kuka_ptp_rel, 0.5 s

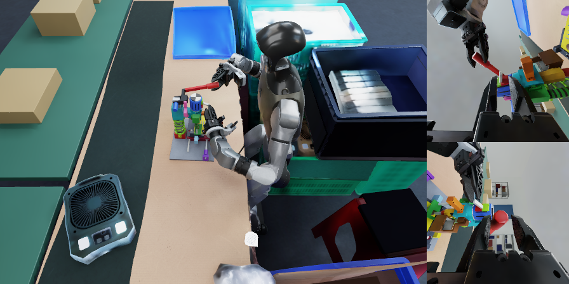R joints 3 -33 -20 -44 -18 -33 39, 219 -73 251, 60 80 2, 0 -3 100, 34. L joints -25 45 -20 -12 74 -41 26, 239 -9 189, 21 -96 18, 48 -6 -88, 18. Camera 260 737 948, -3 -61 -79, -100 5 0

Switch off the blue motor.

R: PTP_REL {A1 5.06, A2 -1.30, A3 -5.60, A4 1.78, A5 4.46, A6 -5.75, A7 -0.89}
R: GRIP(33.8)
L: PTP_REL {A1 2.50, A2 2.88, A3 1.75, A4 -0.16, A5 0.32, A6 -0.59, A7 3.24}
L: GRIP(69.9)
